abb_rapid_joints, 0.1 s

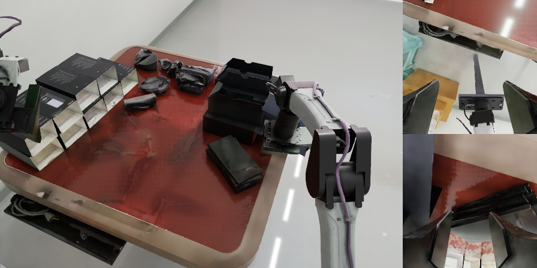R joints 7 134 120 -68 0 104, 493 -211 77, 16 3 -99, -98 11 -15, 50. L joints 12 85 110 -87 5 11, 274 356 311, 47 0 -88, -1 -100 0, 87. Camera -153 -63 772, 70 5 -71, 7 -100 0
T_ROB_R: MoveAbsJ [7.4,133.6,120.5,-67.7,-0.2,103.5], vmax, fine, tool0;
T_ROB_R: g_MoveTo 50.1;
T_ROB_L: MoveAbsJ [11.7,85.3,110.0,-87.2,5.4,10.7], vmax, fine, tool0;
T_ROB_L: g_MoveTo 87.0;

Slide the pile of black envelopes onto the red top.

T_ROB_R: MoveAbsJ [7.8,134.2,121.4,-68.9,-0.5,104.3], vmax, fine, tool0;
T_ROB_R: g_MoveTo 48.8;
